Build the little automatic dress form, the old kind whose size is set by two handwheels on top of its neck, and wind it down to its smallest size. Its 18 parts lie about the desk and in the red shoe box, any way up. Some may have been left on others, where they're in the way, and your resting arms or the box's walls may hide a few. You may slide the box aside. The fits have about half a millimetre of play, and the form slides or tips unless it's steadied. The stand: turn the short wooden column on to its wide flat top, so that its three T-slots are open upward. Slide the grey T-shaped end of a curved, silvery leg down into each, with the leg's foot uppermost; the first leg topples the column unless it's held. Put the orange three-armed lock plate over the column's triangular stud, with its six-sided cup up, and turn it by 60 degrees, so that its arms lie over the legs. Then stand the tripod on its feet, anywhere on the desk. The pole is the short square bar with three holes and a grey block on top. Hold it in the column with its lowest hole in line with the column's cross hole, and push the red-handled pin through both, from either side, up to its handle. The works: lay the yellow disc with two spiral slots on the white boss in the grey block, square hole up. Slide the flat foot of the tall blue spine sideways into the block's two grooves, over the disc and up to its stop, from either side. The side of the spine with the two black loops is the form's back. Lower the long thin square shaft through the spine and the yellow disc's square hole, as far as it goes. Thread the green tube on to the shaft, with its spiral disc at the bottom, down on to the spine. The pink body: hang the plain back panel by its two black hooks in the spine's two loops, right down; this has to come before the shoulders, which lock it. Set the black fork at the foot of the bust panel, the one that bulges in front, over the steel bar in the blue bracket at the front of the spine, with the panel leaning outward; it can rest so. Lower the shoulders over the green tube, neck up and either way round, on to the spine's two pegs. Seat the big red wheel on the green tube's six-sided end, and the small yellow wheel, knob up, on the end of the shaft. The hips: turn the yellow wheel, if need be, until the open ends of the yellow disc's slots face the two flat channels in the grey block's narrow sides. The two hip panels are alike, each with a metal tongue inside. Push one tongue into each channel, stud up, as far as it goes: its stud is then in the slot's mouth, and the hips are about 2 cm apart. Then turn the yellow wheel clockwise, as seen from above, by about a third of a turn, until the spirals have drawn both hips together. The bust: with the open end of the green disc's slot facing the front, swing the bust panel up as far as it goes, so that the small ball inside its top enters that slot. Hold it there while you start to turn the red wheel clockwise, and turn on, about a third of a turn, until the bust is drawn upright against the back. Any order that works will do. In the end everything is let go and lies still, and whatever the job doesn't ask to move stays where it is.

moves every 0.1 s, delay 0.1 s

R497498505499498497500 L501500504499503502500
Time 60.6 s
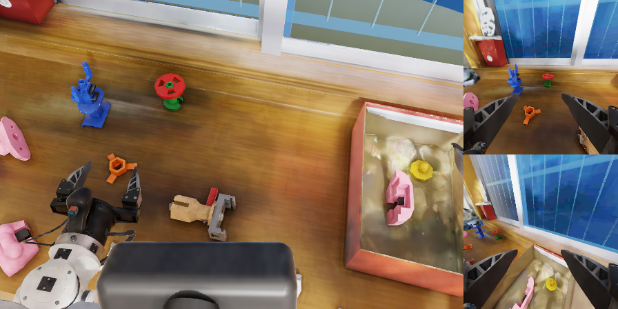C560 R596648339465530589593502536083e568669239 L443676343514524596599501485083e427654204

R494495509498496494500 L501499508498505505500
R495496507499497496500e518491492 L500498506499503504500
R495496507499496496500e520489489 L501499506498504504500
R494500508497495494500 L502499509497506505500
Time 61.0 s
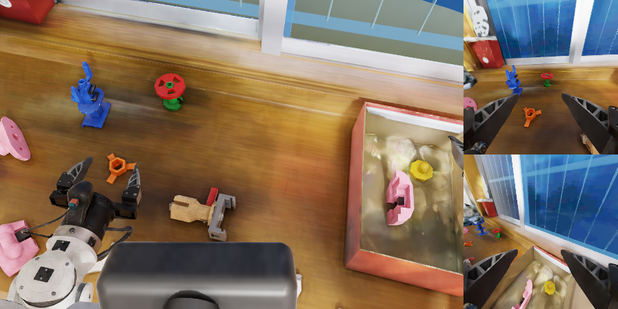C560 R594646342463533587592497540083e573667239 L444677346518528594598505480083e424655207

R493497511498495493500 L501496511498506506500
R493495512499495493500e524485497 L501498511498506506500
R495496508499496496500e521485492 L500499507499504504500
R495502506497496495500 L500499507499504504500
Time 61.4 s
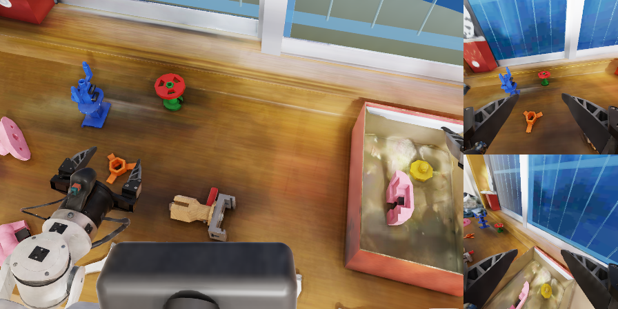C560 R592644346460538584588490546083e582662238 L444676350523532592595512472083e418658213

R494500510498495494500 L501500508497505506500
R492498512498495493500 L500499511497506507500
R492497513498495493500e522482504 L501498511497507506500
R492498513498494493500e523480503 L501499511497506506500
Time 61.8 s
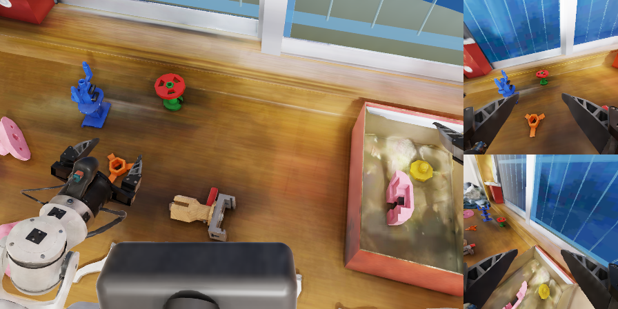C560 R589644350458544579584485552083e589657239 L445675353527538588592518464083e412659219

R493503511497494492500 L501499511498506507500
R493503512498494493500 L502499511498507507500
R493501512499494493500 L501499510497506506500
R493502512498495493500 L501499510497506506500
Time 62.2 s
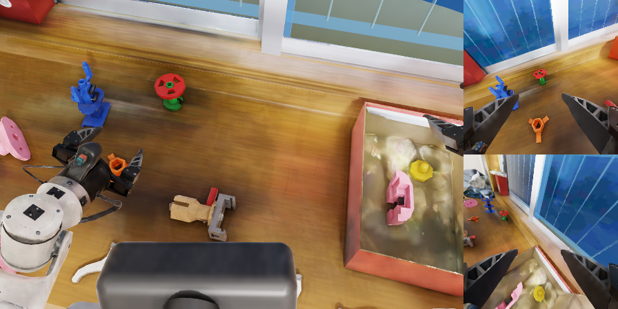C560 R586644355456551574577478560083e596650242 L446675357531544584586525455083e405659228

R493502513498495493500 L501499510497507506500
R493503513498495493500 L501500511497506506500
R493503512498495493500e514481510 L501500511497506506500
R495502508499496496500e510486505 L500500506498504504500
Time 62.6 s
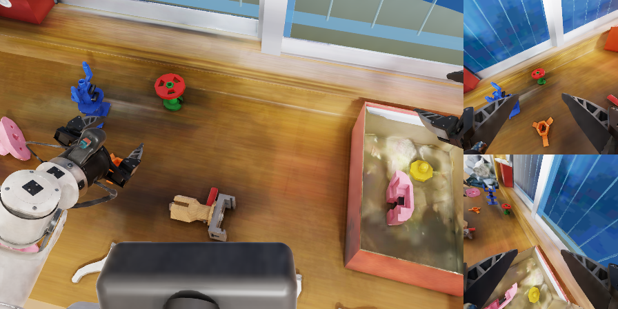C560 R583645360457558569570473566083e601644247 L446674362535550579579530446083e399657237

R496503507499496496500 L499500506499503504500
R495505510499496494500 L502501508497505505500
R493505512499495493500 L501499510497506506500
R493506511498495493500 L500499510498506506500
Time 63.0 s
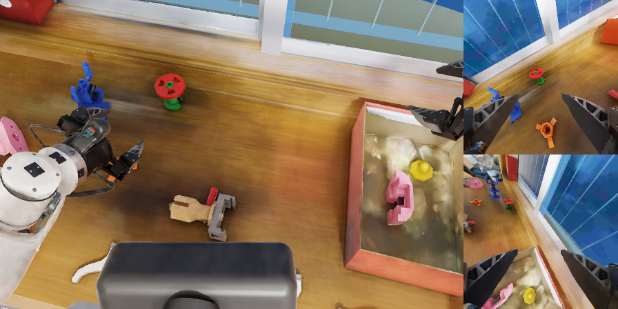C560 R581647363457562565563469571083e605639250 L447674365537555575573534440083e394655245

R496504508499497495500 L500500507498504504500
R496504508499496495500 L499500507498504504500
R495506510499495495500 L500500508497505505500
R494507511499496494500 L499500509497505506500
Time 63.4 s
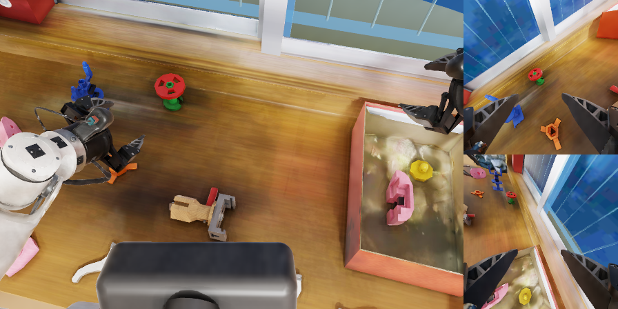C560 R579650367458567561556467576083e607634255 L447674368538560571566536434083e391652252

R494508511498496494500 L500499509498505506500
R495506510499496495500 L500500508498504505500
R495506509499496495500 L500500508498504505500
R494508509498495494500 L499500508498505505500e492486518
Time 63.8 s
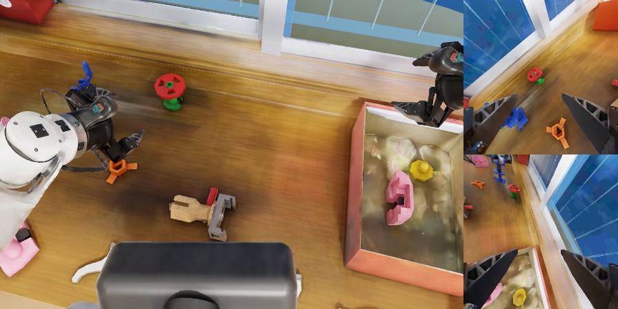C560 R576653371460572557549464579083e608631260 L448673371538565566558539428083e388648260

R494508510499495494500 L499499509498505505500e493486518
R494507510499496495500 L499499509497504505500
R493508509498496495500 L500500508497504505500
R495504507499497497500 L499500506499503503500
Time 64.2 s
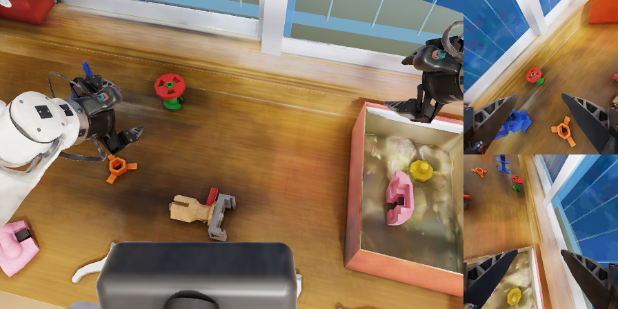C560 R575657374463576553541462583083e607630266 L448673374538570561550540423083e386643267

R495505507500497497500 L499500505499503503500
R495509508499496496500 L499500506498504504500
R493511508498496496500 L499499508498504505500
R494510509499496495500 L499500508498504505500
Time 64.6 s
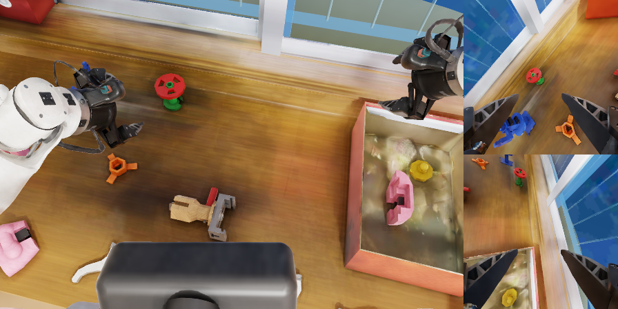C560 R573660377465579550535462586083e605631271 L449673377538573557543541420083e386641273

R494510509499496495500e497496512 L500499508498504504500
R494509508499496496500e498495511 L500499507498504504500
R496508507499496496500 L500499506498504504500
R496508507499497496500 L501500506498503503500
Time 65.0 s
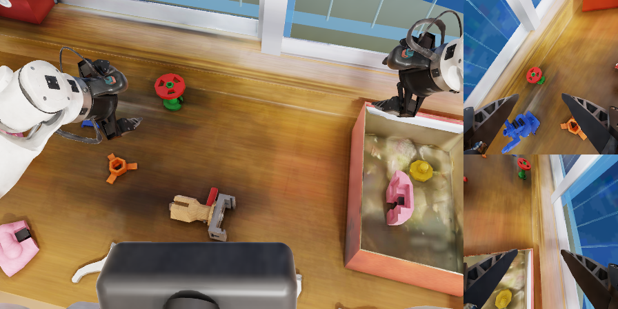C560 R571664381468582546527461588083e604630276 L448672379536577553536541416083e387638278

R495508507499497497500 L501500506499503503500
R495508506499497497500 L501500505499503503500
R496507505499498497500 L500500505499503502500
R496506505499498498500 L501500504499502502500
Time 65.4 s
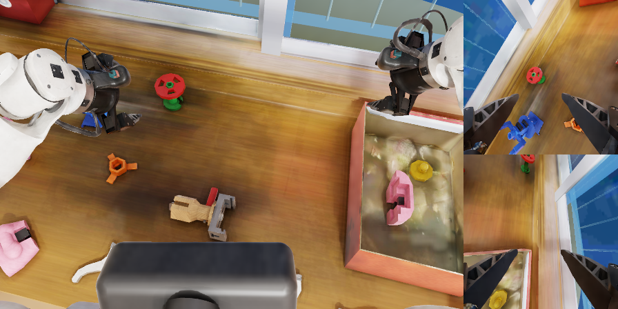C560 R570668383470585544522461590083e602631280 L449672382535579550530541414083e388637282

R496505505500498498500e500494506 L500500504498502502500
R497505504500498498500e501493505 L501500503498502502500
R499504503499498497500 L500500504
R499504503 L501501502499502501500
